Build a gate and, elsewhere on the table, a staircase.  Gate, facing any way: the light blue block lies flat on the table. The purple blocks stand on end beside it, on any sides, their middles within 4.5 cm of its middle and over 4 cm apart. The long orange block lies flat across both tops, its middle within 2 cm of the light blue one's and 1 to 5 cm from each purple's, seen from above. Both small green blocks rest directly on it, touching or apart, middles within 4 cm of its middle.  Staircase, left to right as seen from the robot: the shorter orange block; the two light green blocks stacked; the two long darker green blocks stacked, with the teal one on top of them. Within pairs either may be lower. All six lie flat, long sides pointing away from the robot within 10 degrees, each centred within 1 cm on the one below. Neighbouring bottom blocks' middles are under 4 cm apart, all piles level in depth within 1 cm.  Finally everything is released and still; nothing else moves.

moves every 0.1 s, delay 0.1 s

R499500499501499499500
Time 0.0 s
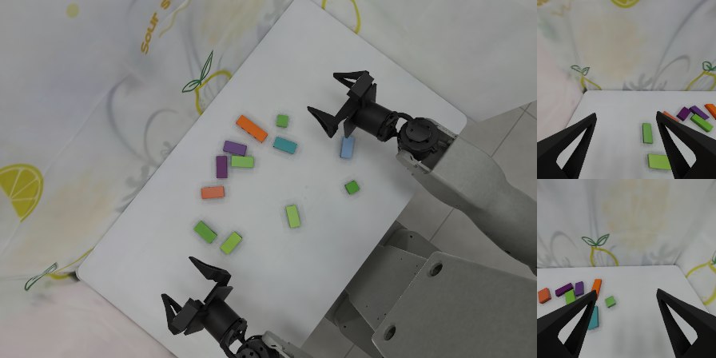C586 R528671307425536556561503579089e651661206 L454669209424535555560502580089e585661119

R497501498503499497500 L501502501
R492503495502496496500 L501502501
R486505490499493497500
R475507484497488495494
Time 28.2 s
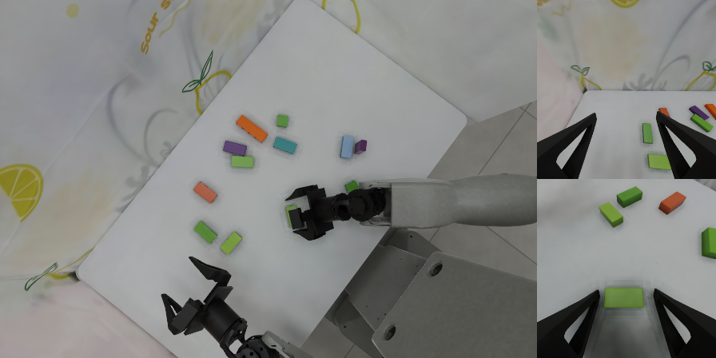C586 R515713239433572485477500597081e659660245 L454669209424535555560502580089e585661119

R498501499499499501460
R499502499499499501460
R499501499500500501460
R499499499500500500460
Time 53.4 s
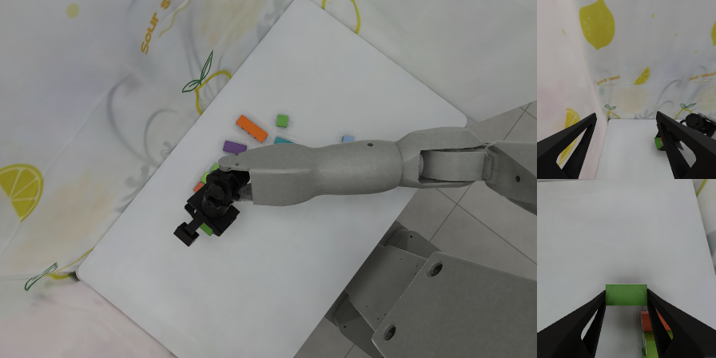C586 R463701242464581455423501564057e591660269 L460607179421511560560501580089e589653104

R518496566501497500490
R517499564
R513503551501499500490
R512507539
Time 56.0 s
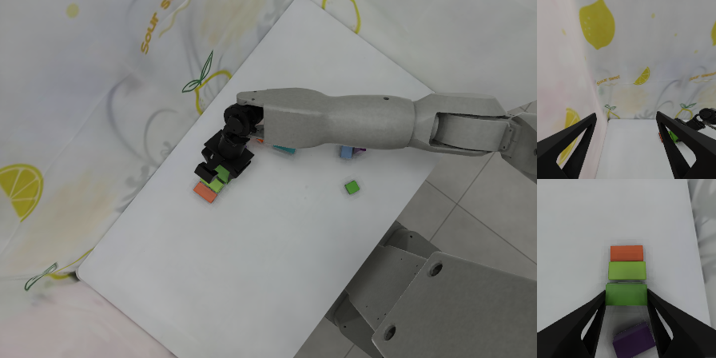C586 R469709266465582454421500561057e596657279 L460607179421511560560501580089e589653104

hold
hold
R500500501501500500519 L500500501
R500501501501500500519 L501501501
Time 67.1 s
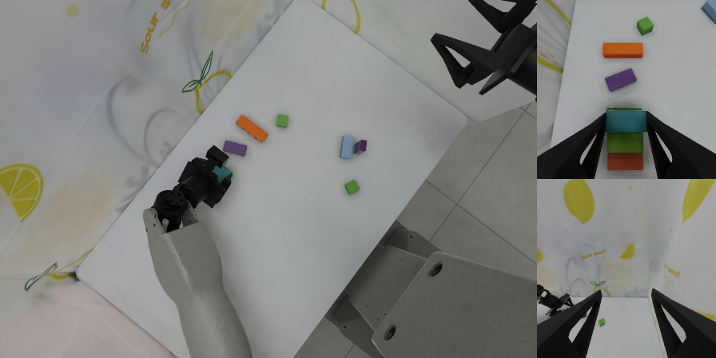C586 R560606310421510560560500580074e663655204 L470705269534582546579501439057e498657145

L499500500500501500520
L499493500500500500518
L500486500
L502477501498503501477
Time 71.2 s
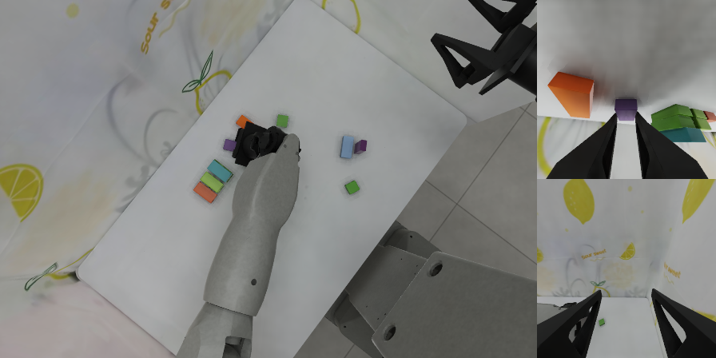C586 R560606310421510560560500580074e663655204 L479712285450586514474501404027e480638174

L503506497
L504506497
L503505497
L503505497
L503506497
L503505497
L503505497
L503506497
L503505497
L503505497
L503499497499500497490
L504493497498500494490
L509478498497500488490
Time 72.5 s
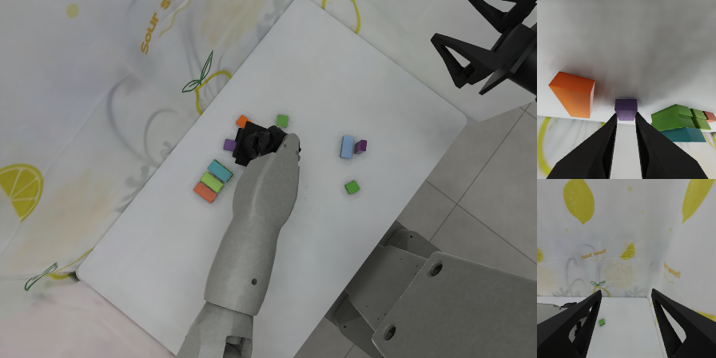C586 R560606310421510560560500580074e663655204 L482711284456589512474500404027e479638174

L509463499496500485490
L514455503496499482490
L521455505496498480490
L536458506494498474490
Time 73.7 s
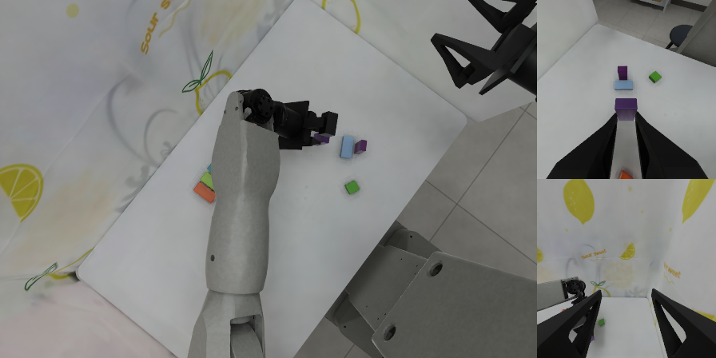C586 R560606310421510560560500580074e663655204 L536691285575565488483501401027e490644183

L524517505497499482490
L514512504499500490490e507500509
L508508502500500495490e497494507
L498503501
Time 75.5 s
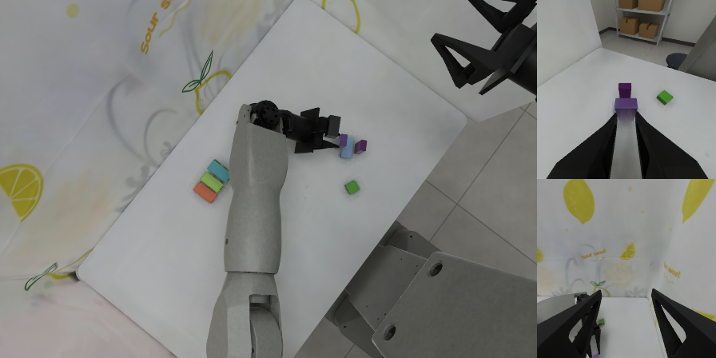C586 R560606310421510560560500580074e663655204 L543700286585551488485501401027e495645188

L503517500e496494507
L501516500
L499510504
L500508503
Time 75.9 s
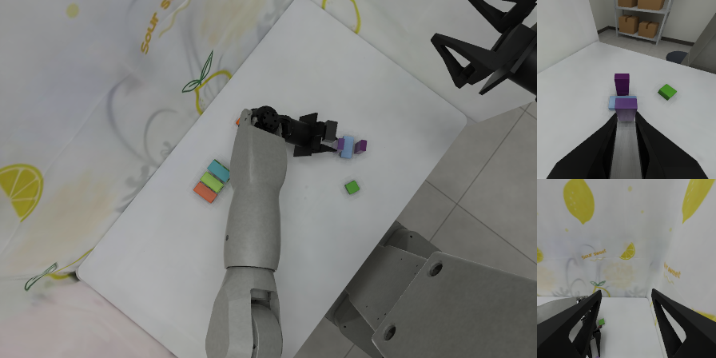C586 R560606310421510560560500580074e663655204 L543706285585551487484500401027e495644189

L502506502
L503505501e495494504
L503503501e494494503
hold
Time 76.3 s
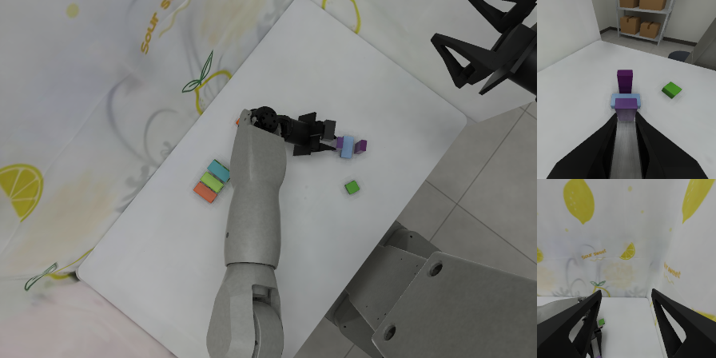C586 R560606310421510560560500580074e663655204 L544708285586550487484501401027e495644190

L497500502
hold
L501501499
hold
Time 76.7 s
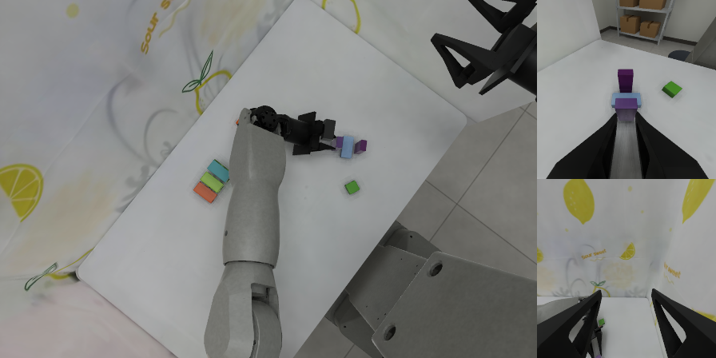C586 R560606310421510560560500580074e663655204 L543707286585550488485501401028e494643191

hold
L501500500500500500527
L501500500500499500527
L501500500500500500524
L500501499500500500506
hold
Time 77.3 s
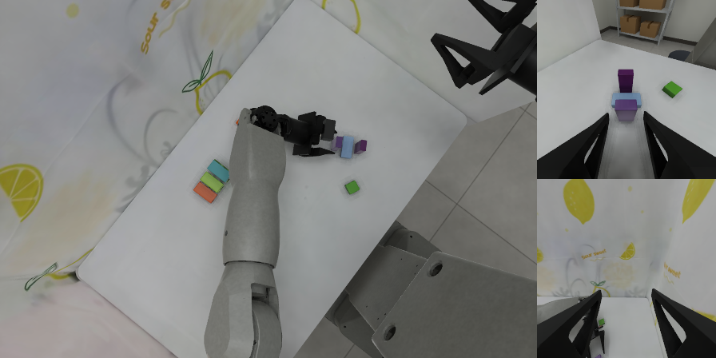C586 R560606310421510560560500580074e663655204 L543707286585550488485501401052e494643190

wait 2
L499495500
L498490500
L494480501
L489472502500500502500
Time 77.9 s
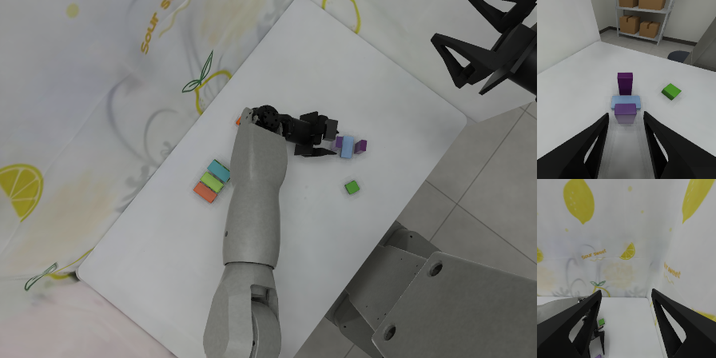C586 R560606310421510560560500580074e663655204 L544705286585550487484501401052e492641190

L477466505501503508500e471475502
L467463507503506513500e465465508
L449468512506511523500
L437474515509514529500
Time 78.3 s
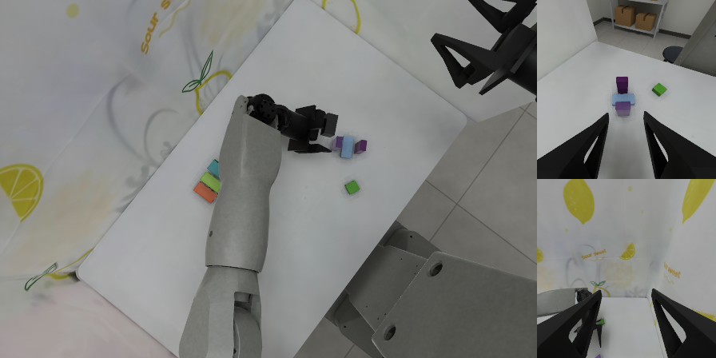C586 R560606310421510560560500580074e663655204 L534694287575564482476500403052e483632192

L430491517513516535500
L430505516515518537500
L435520514516518535500
L440527512516517531500
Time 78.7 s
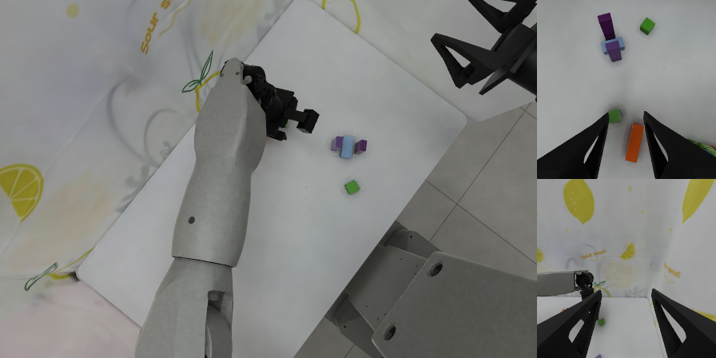C586 R560606310421510560560500580074e663655204 L503697295524596488451501413052e474618196

L453527508514514524500
L463525505511510518500e502515486
L478515503507506510500e507522486
L491512501504502503500
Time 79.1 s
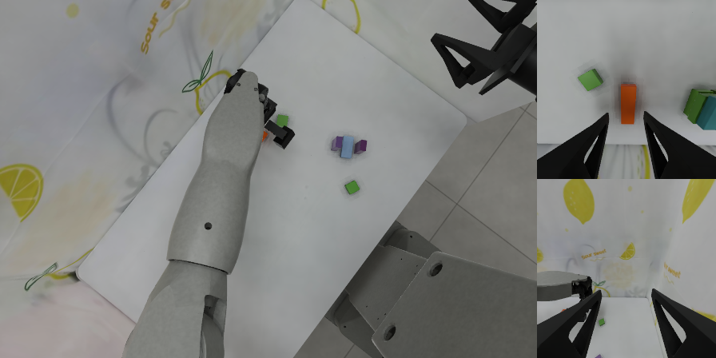C586 R560606310421510560560500580074e663655204 L489702299499600501440501420052e472618195

L503515493
L504511494
L502504498
hold
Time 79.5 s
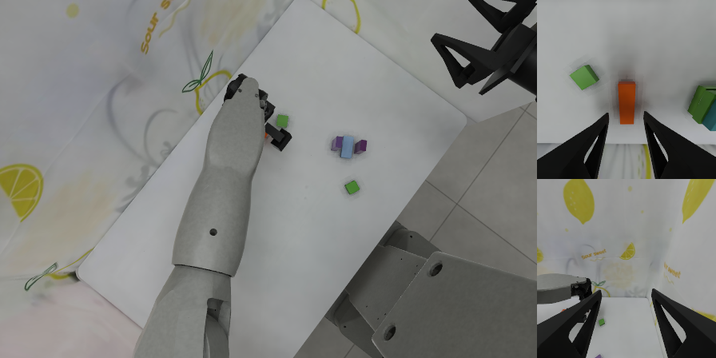C586 R560606310421510560560500580074e663655204 L490706297500600500439500421052e473621193

L500502499
L501502499
L501502499
L500502499
L501502499
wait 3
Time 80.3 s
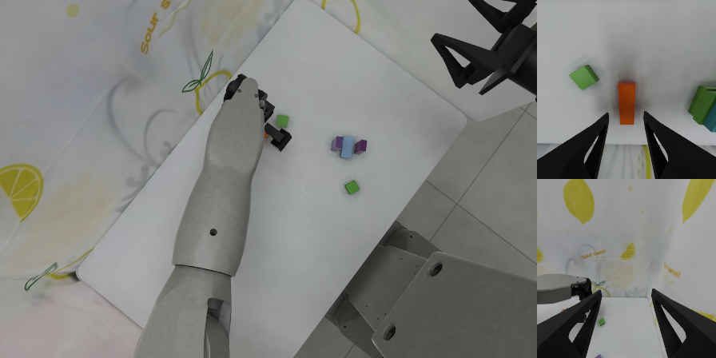C586 R560606310421510560560500580074e663655204 L490706297500600500439500421052e474621193

hold
L500505500
L500509500
L499515499
L501518500500499500500e513518498
L503517500e515520497
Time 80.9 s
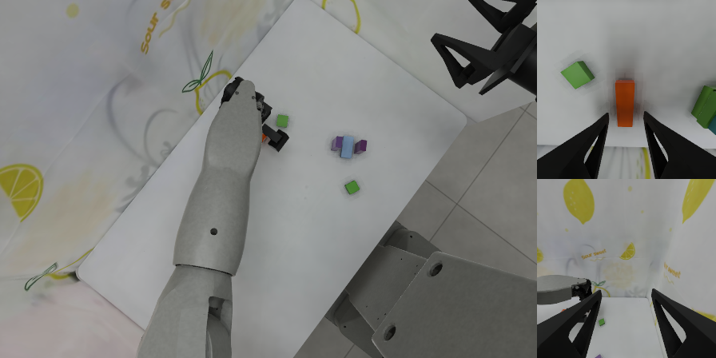C586 R560606310421510560560500580074e663655204 L488711297499600502440501420052e476624193

L507518497
L505512496
L501504500
L500500502500501501460
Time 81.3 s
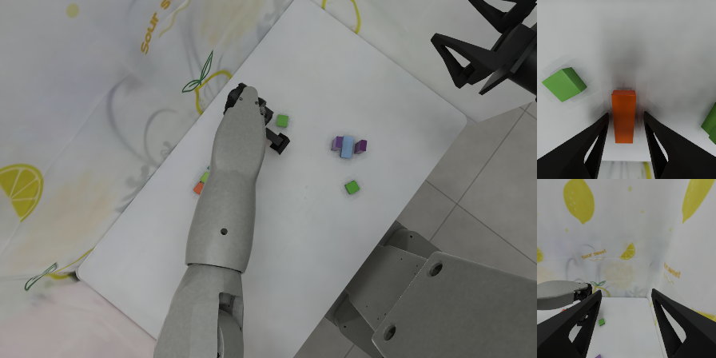C586 R560606310421510560560500580074e663655204 L490715296500600500440500420045e479628192

L500500502501500501460
L501499502501500500462e504505499
L500499501500500500474e504505499
L501501499499500500474
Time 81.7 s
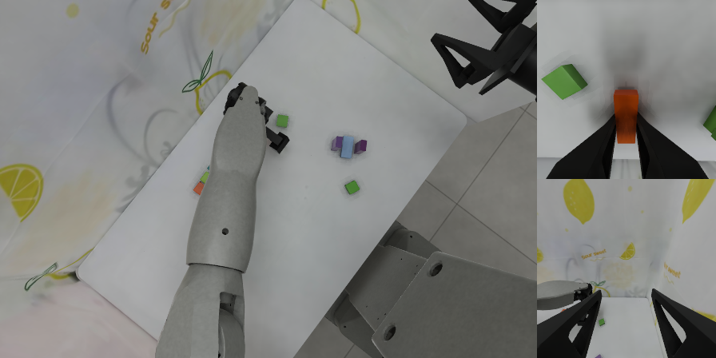C586 R560606310421510560560500580074e663655204 L489714297500600502441502420027e479628192

L501501498499501500474
hold
L499498502
hold
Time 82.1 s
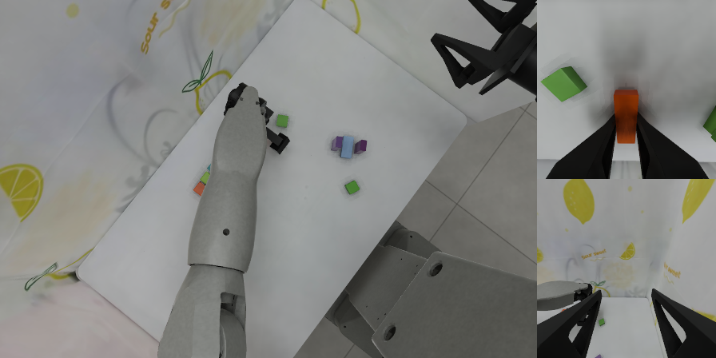C586 R560606310421510560560500580074e663655204 L490715296499600501440500420027e479629192

hold
L500494500
L501488500
L504476500500498500490
L508468500
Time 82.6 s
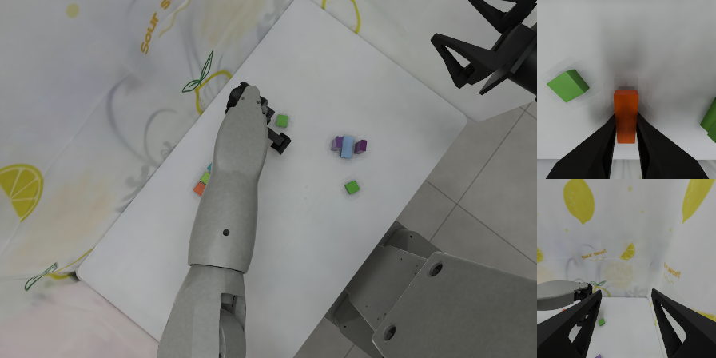C586 R560606310421510560560500580074e663655204 L493711295500600499440500420027e478628191

L516465498501495500490
L523465497502493501490
L540469494501490500490
L552473491501489500490
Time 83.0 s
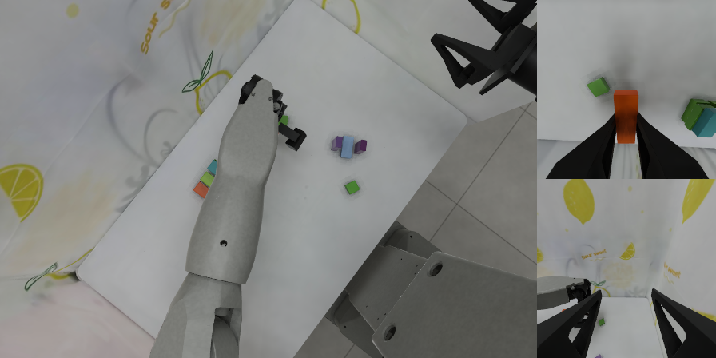C586 R560606310421510560560500580074e663655204 L500699294499600500448500414027e477628189

L564478488501487500490
L574482486500487499490
L576489486500487498490
L575494487501487498490
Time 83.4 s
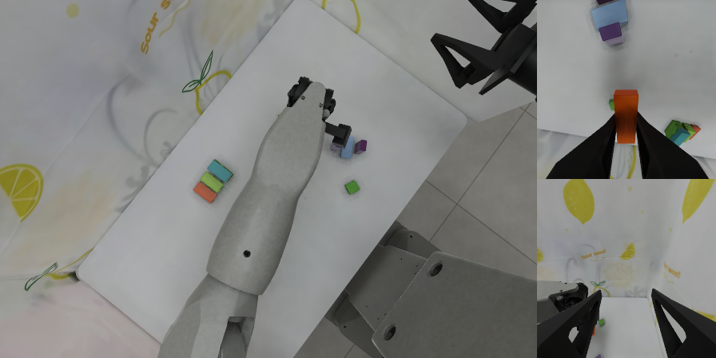C586 R560606310421510560560500580074e663655204 L528690290499600501469501405027e482632191

L565501488500488499490e515506513
L558505489500489499490e513502515
L541505494500492500490
L526501501502494500490
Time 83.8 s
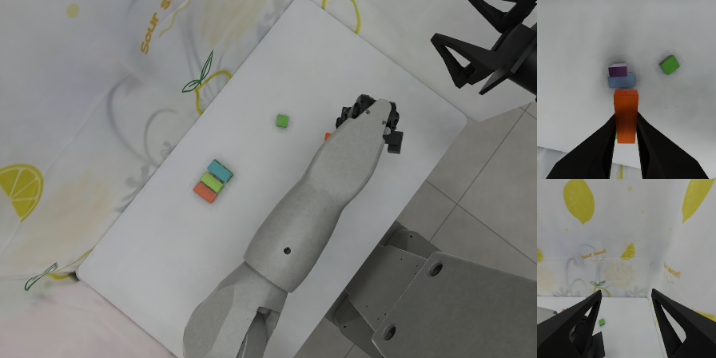C586 R560606310421510560560500580074e663655204 L548693284499600499482499402027e487635194

L516503501501496500490
L511507498e502499503
L505506498e499497502
hold
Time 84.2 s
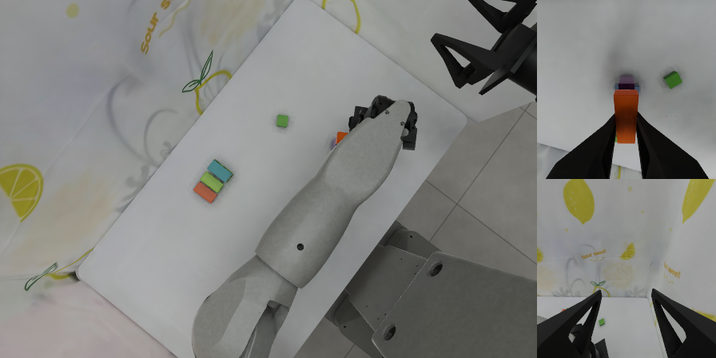C586 R560606310421510560560500580074e663655204 L553696283500600499484499401027e490636196

L496497503
L496496504
L497498502
hold
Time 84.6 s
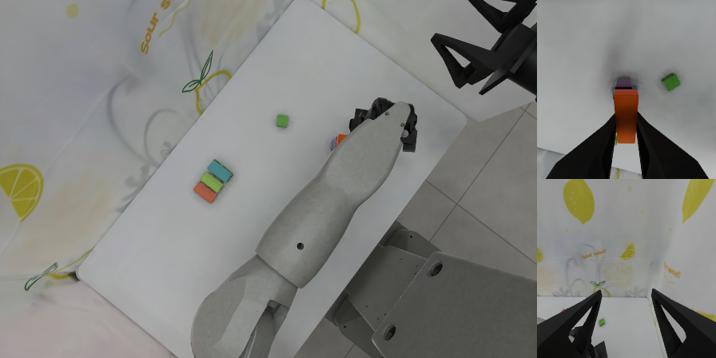C586 R560606310421510560560500580074e663655204 L553695284500600500485500401027e489636196

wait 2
L500503501
L500506501
L499510501
L501512500500499500490
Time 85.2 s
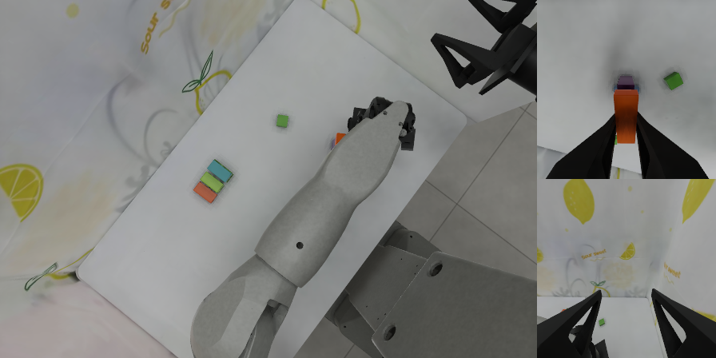C586 R560606310421510560560500580074e663655204 L551696286499600501486501401027e489636196

L503513499
L504513497
L506511496
L506508496
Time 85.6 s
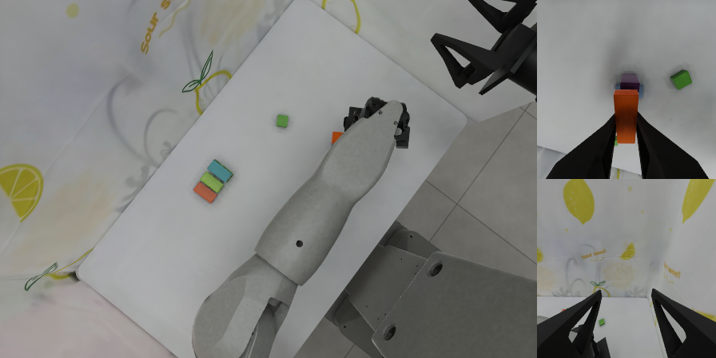C586 R560606310421510560560500580074e663655204 L550699286498600501487501401027e490636196

L505505497
L505504497
L504504497
L505503497
L504502498
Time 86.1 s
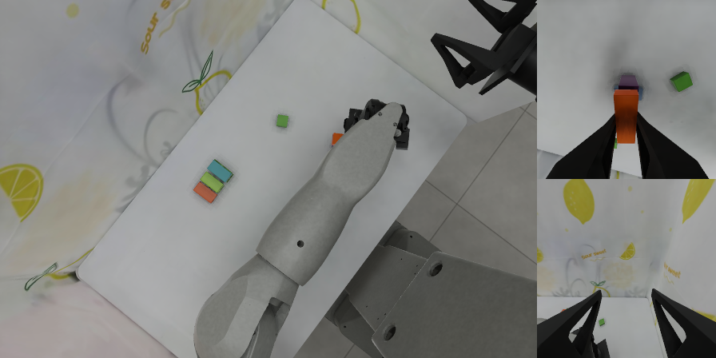C586 R560606310421510560560500580074e663655204 L551700286499600501487501401027e491637195

L502501499
hold
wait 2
L500500500500500500527
L500500500500500500527
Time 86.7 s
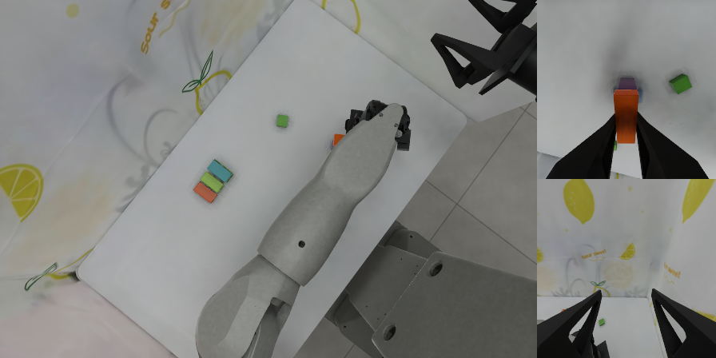C586 R560606310421510560560500580074e663655204 L552700286499600501486501401028e491637195

L500500500500500500525
L500500500500500500507
hold
hold
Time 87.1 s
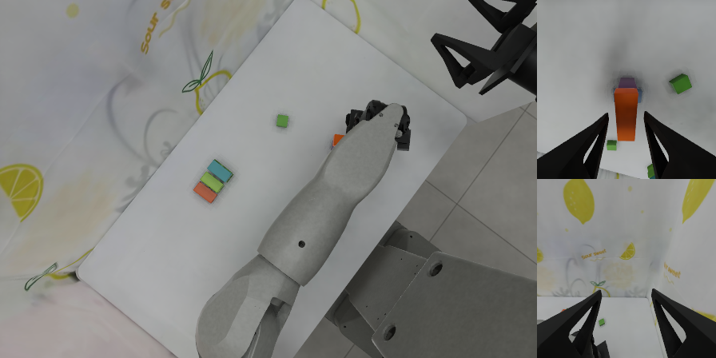C586 R560606310421510560560500580074e663655204 L552700285499600501486500401053e491637195

hold
L500494500
L500488500
L495477502500500499500
L490468504
L477469511501500498500
L465477515501500498500
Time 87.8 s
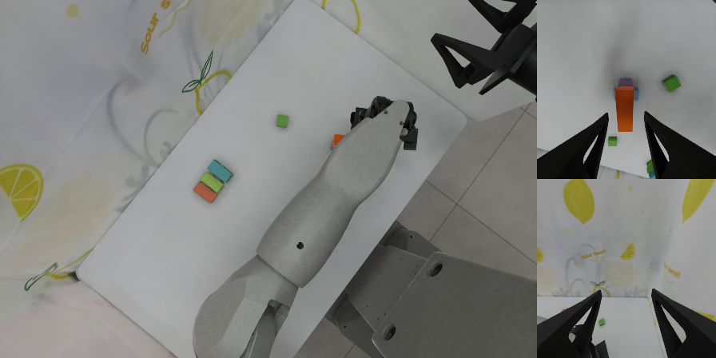C586 R560606310421510560560500580074e663655204 L550690287503600501485501401053e488634196

L454491517500500496500e478480498
L446501519499500495500e478480497
L438509522499500495500
L437515524500499495500
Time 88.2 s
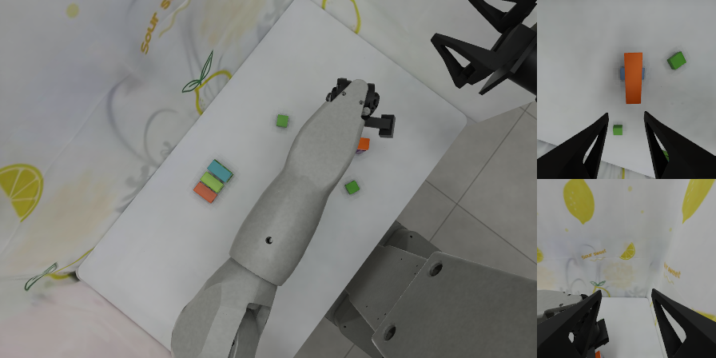C586 R560606310421510560560500580074e663655204 L531692294512599499483501401053e483630195

L444522520499499495500
L450526518499499495500
L462527514499500496500
L472525512499500497500
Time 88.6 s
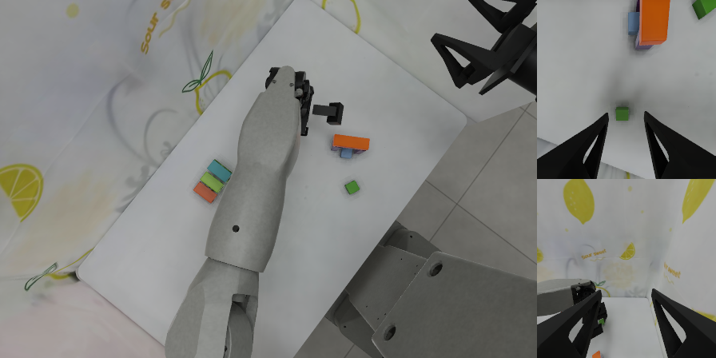C586 R560606310421510560560500580074e663655204 L512703300517598497484500401053e483630196

L487515509
L496509506
L501504503
L501502501
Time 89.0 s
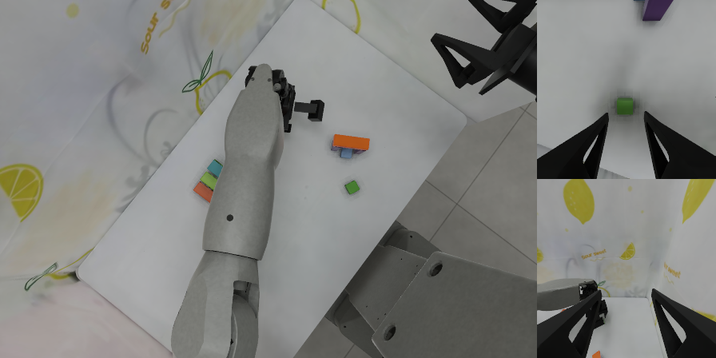C586 R560606310421510560560500580074e663655204 L510706302518598497483501401053e484630197

hold
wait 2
L501504501
L501509501
L501514500
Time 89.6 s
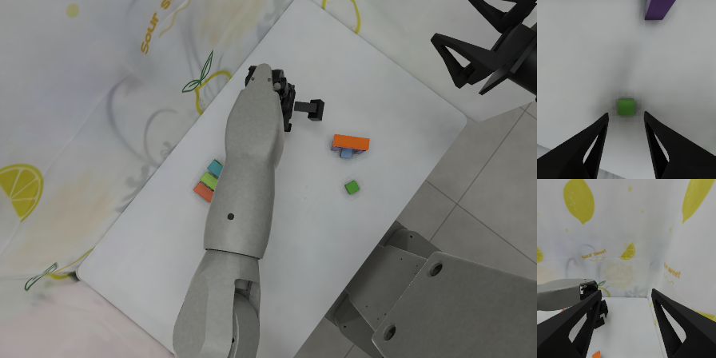C586 R560606310421510560560500580074e663655204 L510707303519598498484501401053e485630198

L502517500500500499500
L503517499
L502514499
L501508500
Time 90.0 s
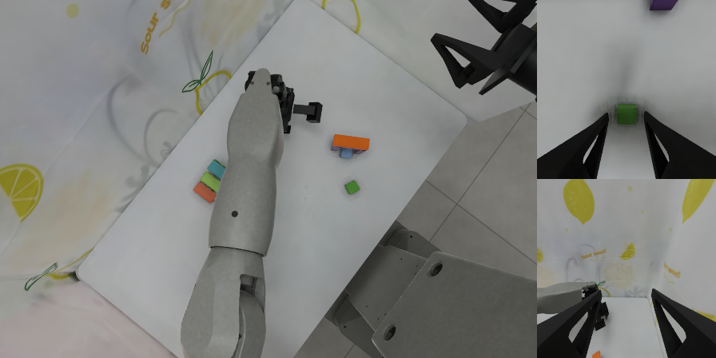C586 R560606310421510560560500580074e663655204 L510713302520598498484501401053e487632198

L500504501
L500501501500500500460
L500501501500500500460
L501501501500500500460
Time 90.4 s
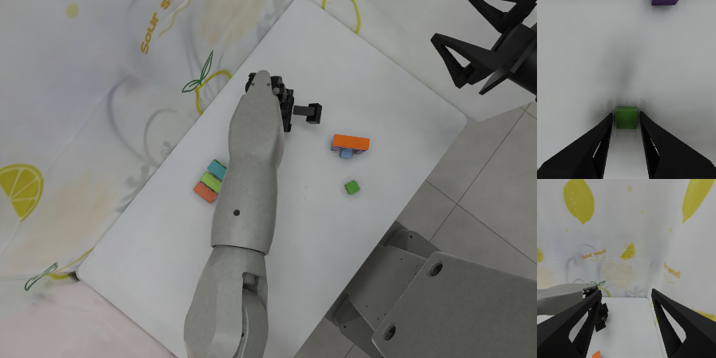C586 R560606310421510560560500580074e663655204 L510714302520598498484501401028e488632199

L501501500500500500473
L500500500500500500473
L500501500500500500473
L500494500
L500488500
L503471498
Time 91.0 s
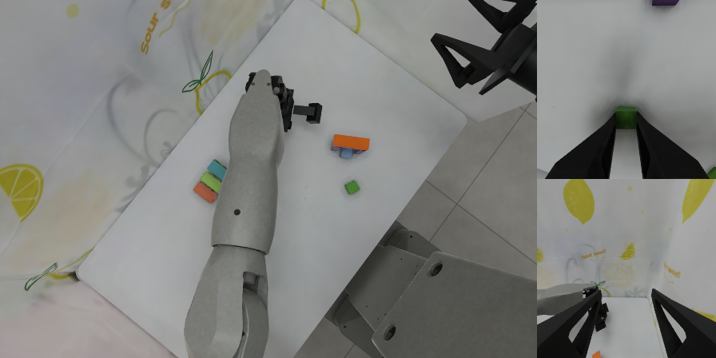C586 R560606310421510560560500580074e663655204 L512712302520598497483501401028e486632198

L504456497
L510446495
L513442495
L525446490501499501490
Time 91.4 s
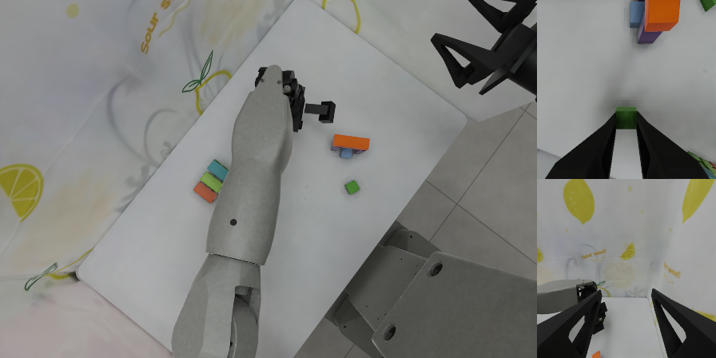C586 R560606310421510560560500580074e663655204 L518697299521598497484500401028e483630195

L534452485
L539464482501499500490
L541474481
L538490481e495495499
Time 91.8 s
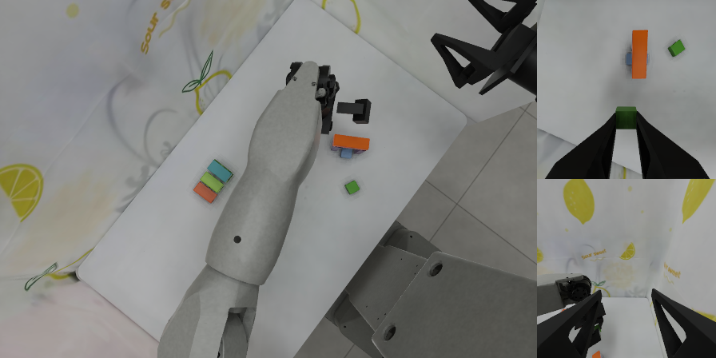C586 R560606310421510560560500580074e663655204 L533682293521598499486502401028e480628193

L536501481500499501490e497496501
L527511485
L518511494
L511511499
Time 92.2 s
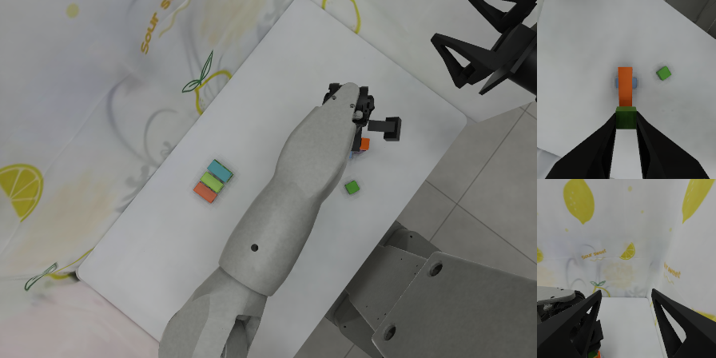C586 R560606310421510560560500580074e663655204 L544686287520598499486502401028e480629193

L509512497
L504508497
L500502500
hold
